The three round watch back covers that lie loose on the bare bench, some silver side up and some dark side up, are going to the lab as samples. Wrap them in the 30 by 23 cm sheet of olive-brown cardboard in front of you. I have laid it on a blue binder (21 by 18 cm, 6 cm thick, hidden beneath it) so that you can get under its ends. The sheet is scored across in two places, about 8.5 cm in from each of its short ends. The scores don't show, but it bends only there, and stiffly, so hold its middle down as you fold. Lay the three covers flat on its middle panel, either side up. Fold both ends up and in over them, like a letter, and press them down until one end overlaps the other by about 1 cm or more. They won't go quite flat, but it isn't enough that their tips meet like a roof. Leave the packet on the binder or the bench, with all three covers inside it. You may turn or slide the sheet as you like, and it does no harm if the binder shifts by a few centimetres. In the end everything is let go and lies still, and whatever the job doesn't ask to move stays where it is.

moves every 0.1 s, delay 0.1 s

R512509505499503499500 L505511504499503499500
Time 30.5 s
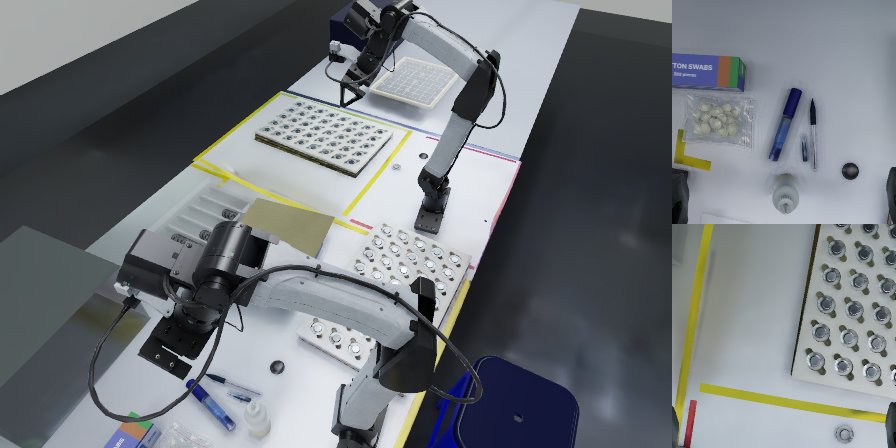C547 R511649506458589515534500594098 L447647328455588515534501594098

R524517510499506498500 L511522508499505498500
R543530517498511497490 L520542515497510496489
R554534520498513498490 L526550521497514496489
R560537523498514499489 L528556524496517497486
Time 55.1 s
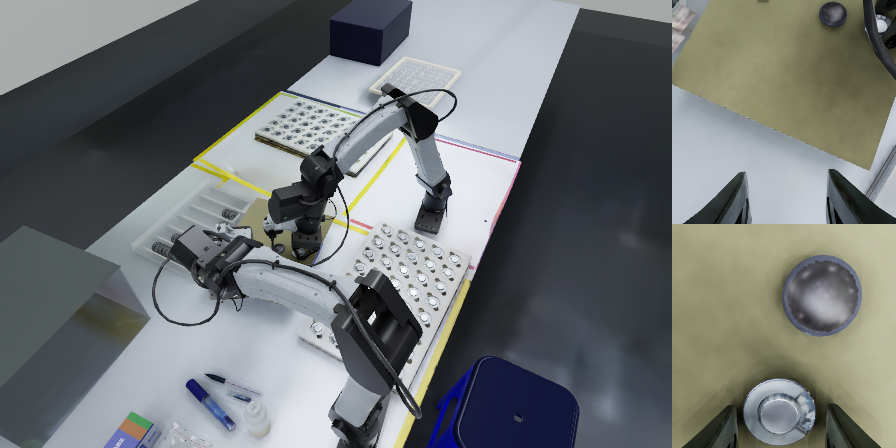C547 R481705417477597498492501600042 L457679378495580559600499510038

R511439526459516506500 L501508565506517500489
R520444547452518508500 L502506574509519501484
R522454555449517511500 L503504576510520501489
R525470557449515511506 L503503576511521501486
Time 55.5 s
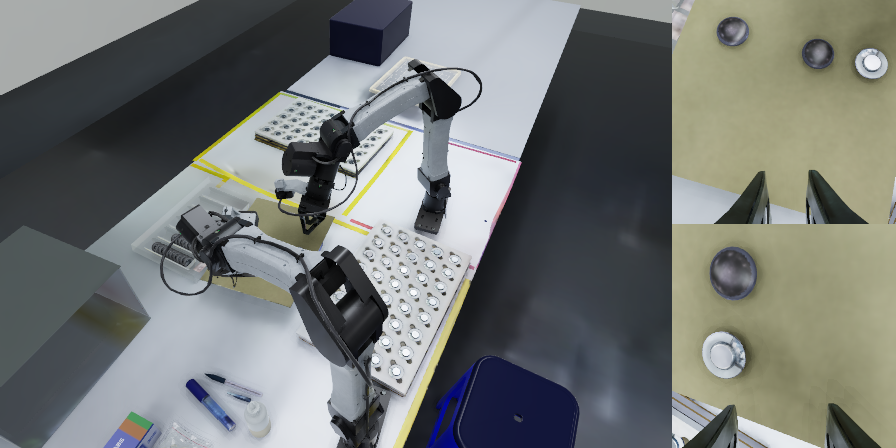C547 R487695432471592472512532594042 L457685396507579560600496494018

R524475555449512512506 L504503575511521501492
R515489536456507514505 L505502563509519500490
R508501520464502515500 L507501551508517500495
R501510497476495515500 L508498530506512500500
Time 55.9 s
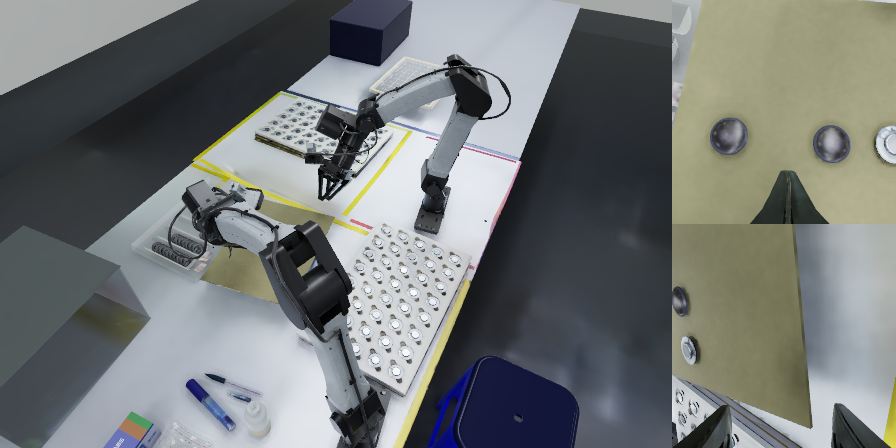C547 R496697456456573447534568565048 L456688418517575564597498476000

R493511489485492514500 L509498514504508499500
R489499488492493514500 L510499505502505498500
R488490492495494513500 L509499504501504498500
R491483493497495512500 L509499503501504498500
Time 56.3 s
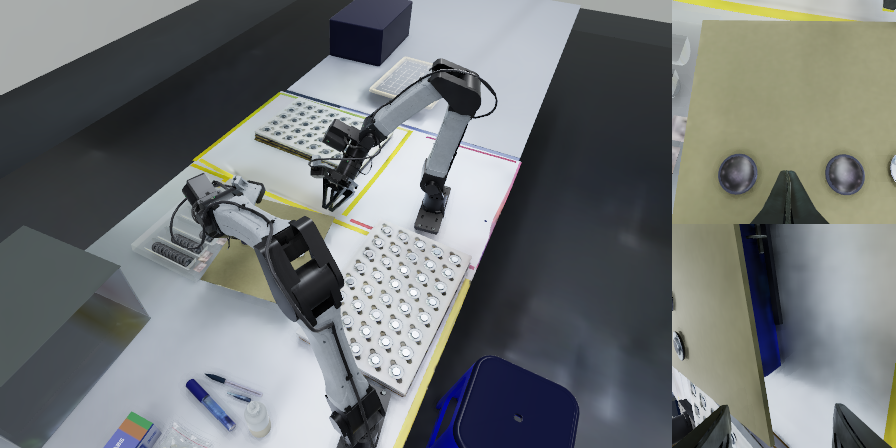C547 R497705456454563437531578555048 L456688423520573565596499471000

R494484494497495509500 L508499504501504499500
R497487494497496507500 L507500503501503499500
R498488494497496506500 L506501503
R498489495498496506500 L503502501
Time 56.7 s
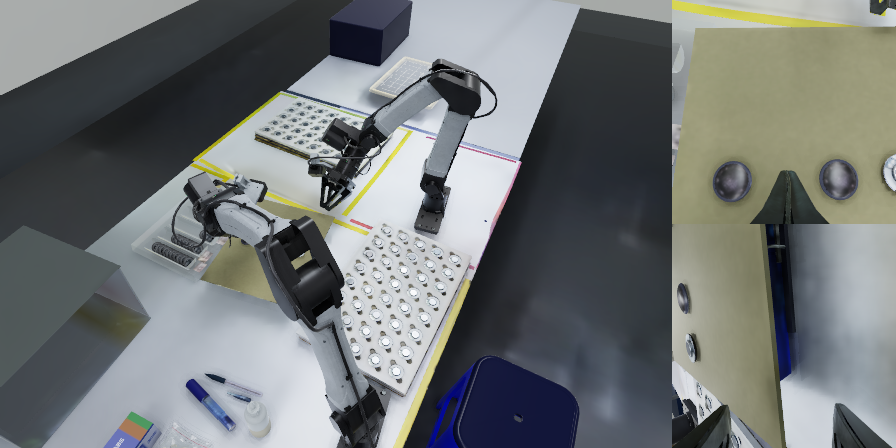C547 R495704455452560436526580555048 L457687424522572565595499468000

R499492497499497504500 L501502500
R500494498499498503500 L500502499
R500495499
R499497500
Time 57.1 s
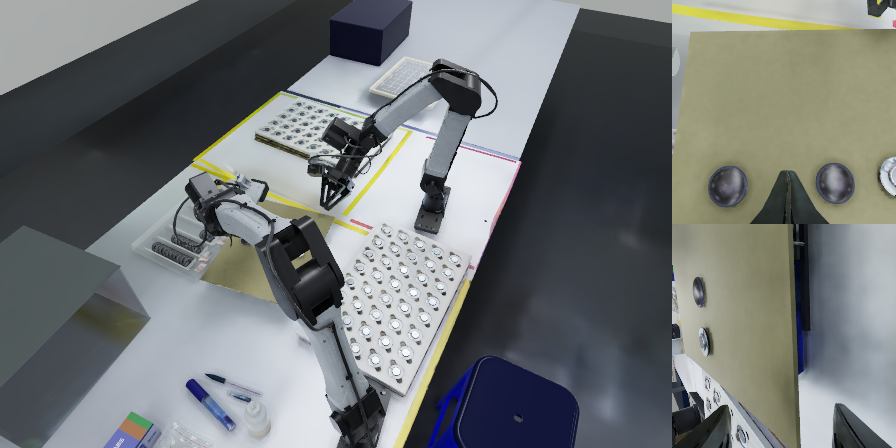C547 R495702454452557433522582554048 L458687424523572565595499468000

hold
hold
hold
hold
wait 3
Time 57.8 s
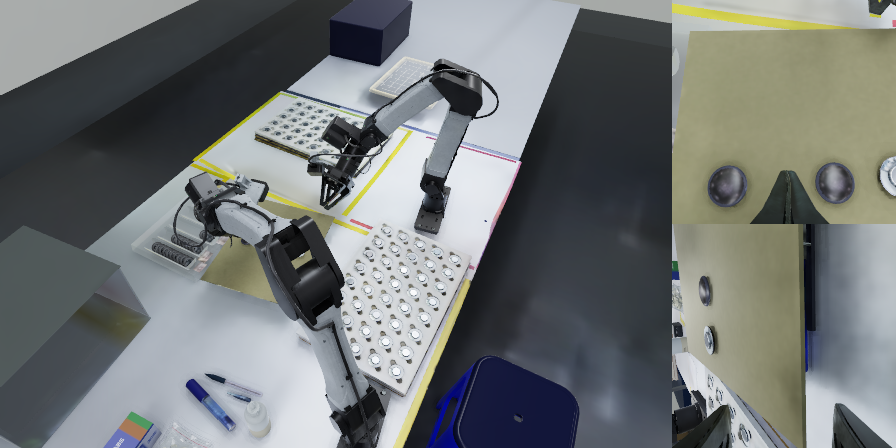C547 R495701454452556433521582553048 L458687424523572565595498468000

hold
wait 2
R496504496 L498511501498500501500
R493507491 L498523502495500502500
R491512486 L497537502491500503500
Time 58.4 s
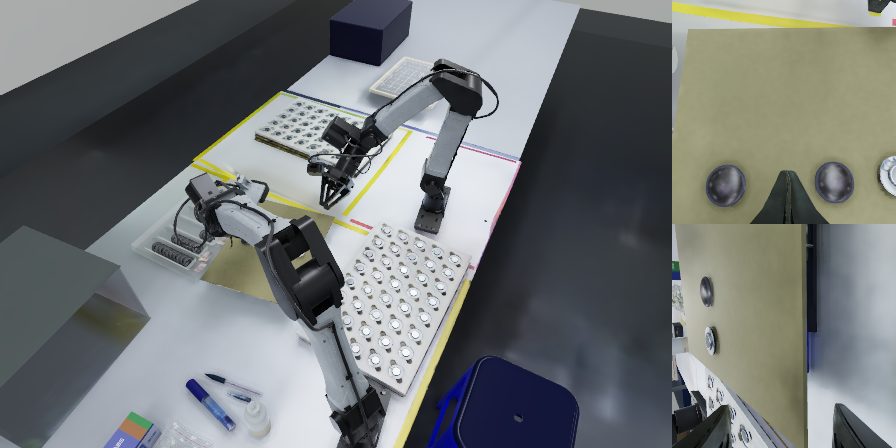C547 R494701453451556433519582554048 L458688424524572565595498468000

R490516485 L496547502489500504500
R490518486501503498500 L497544501489500504500
R490518487501503498500 L496537500490499503500
R490517488501504498500 L497531495490499503500
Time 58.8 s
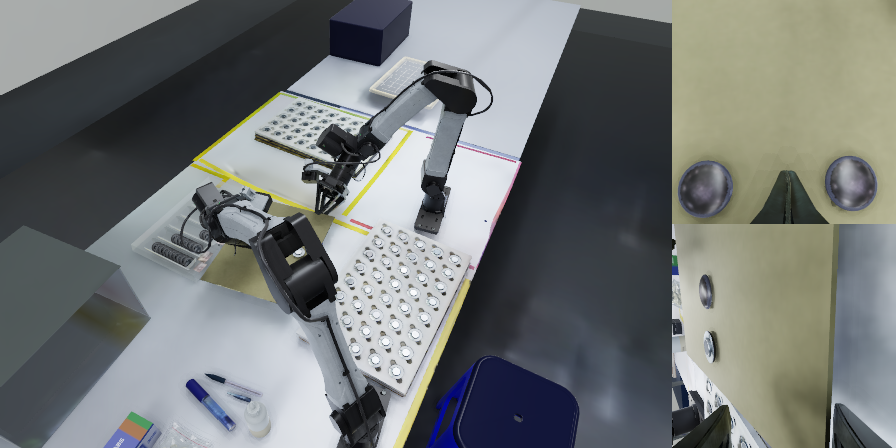C547 R491704447453555432518582554048 L458700424524578558594496467000

R490517489500504498500 L498529491489499502500
R493514494500504498500 L502533483487499500500
R496510499500504498500 L506539476484499498500
R499507502501503498500 L509548469481498497500
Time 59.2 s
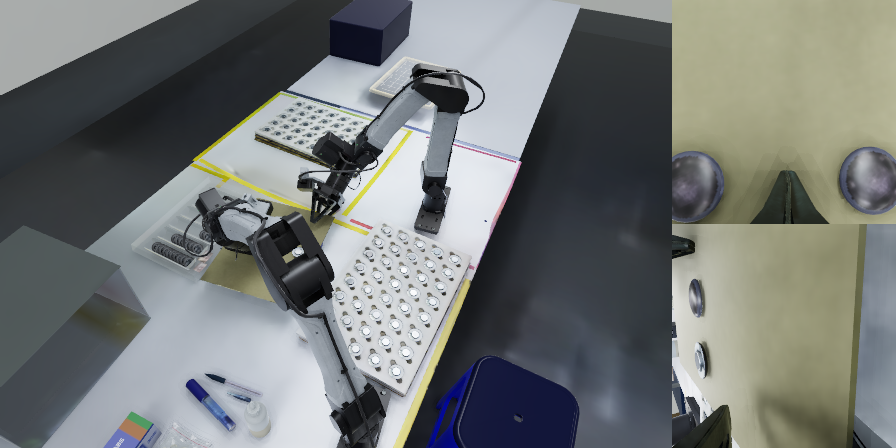C547 R489707444452555432518582554048 L458706424523581554595495468000

R501507502501503498500 L512559461476498496500
R502508501501502497488 L514567455473498494500
R502508501501502497488 L516576448469497493500
R503507500500501497481 L516575449469497493500
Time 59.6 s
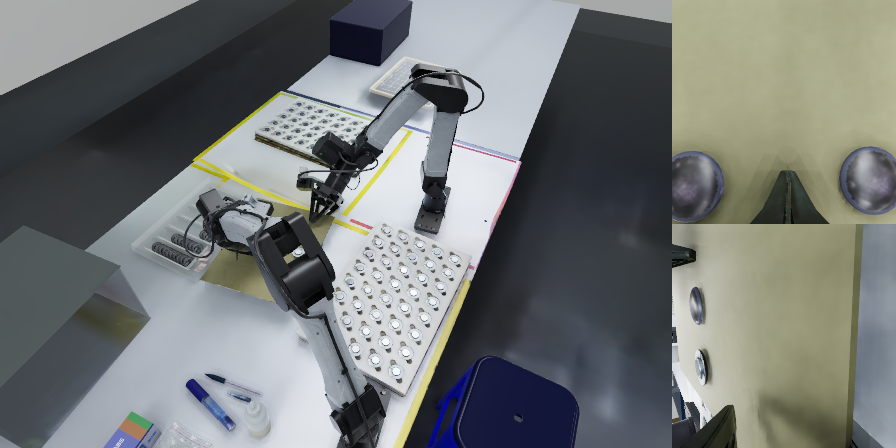C547 R488707444451556433519582554040 L458706424522581555595496468000

R502504499500500499487 L516574450469497493500
R502501498499500499493 L515573450469497492500
R502499497 L515573450468497492500
R502499497 L515573450468497492500
